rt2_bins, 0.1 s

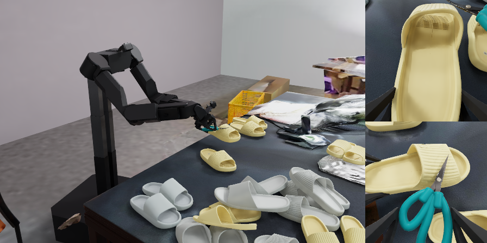R 642 -93 148, 42 49 -76, 76 -65 1, 72. L 613 30 85, 76 -32 -57, -39 -92 0, 78. Camera 1077 -1726 795, -32 88 -34, 94 34 0

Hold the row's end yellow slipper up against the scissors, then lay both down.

0 128 128 128 128 128 128 127 128 128 128 128 128 128 127
